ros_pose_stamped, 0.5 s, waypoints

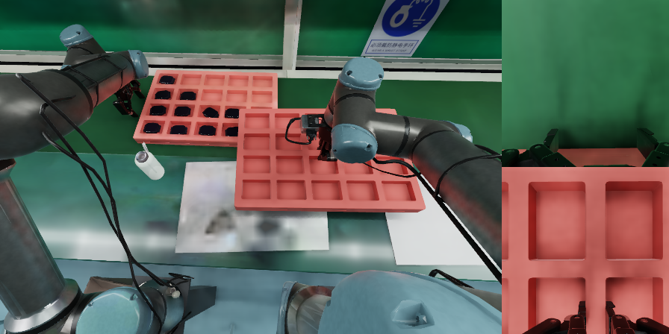R 442 -192 104, 0 0 -100, 100 3 0, 22. L 681 477 5, -1 -17 -99, 100 -4 0, 88. Camera 82 -11 752, 43 4 -90, 5 -100 -3
right_pose: {position: {x: 0.4420, y: -0.1925, z: 0.1043}, orientation: {x: -0.696, y: -0.718, z: 0.001, w: 0.003}}
right_gripper: {position: 0.0221}
left_pose: {position: {x: 0.6811, y: 0.4768, z: 0.0050}, orientation: {x: 0.718, y: 0.691, z: -0.062, w: 0.058}}
left_gripper: {position: 0.0876}

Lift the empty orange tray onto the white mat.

right_pose: {position: {x: 0.3407, y: -0.0297, z: 0.1048}, orientation: {x: -0.678, y: -0.735, z: 0.000, w: 0.001}}
right_gripper: {position: 0.0000}
left_pose: {position: {x: 0.6815, y: 0.4770, z: 0.0041}, orientation: {x: 0.718, y: 0.691, z: -0.061, w: 0.060}}
